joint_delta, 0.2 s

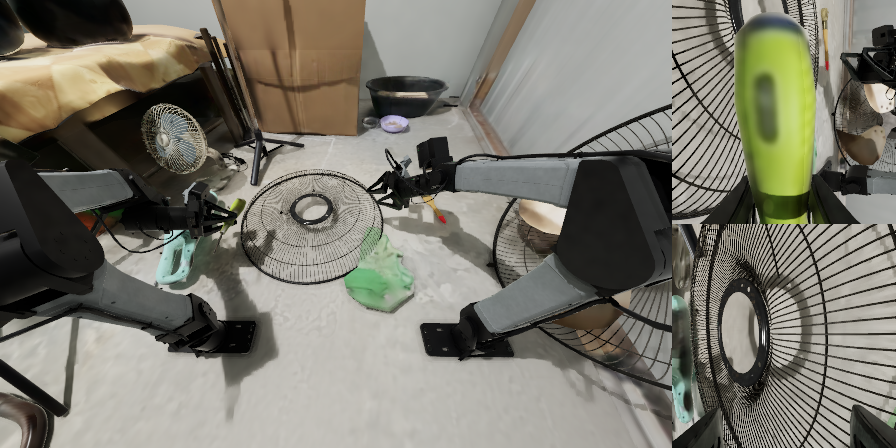R joints 12 93 60 -16 -41 37, 370 -117 141, 34 74 -58, 1 -62 -79, 60. L joints 32 88 57 -78 64 32, 252 288 166, 35 -84 -42, -2 -45 89, 27. Camera -69 -3 548, 62 2 -78, 1 -100 -1

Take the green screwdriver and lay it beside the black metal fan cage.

R544453448643502636501 L435455472617597337473
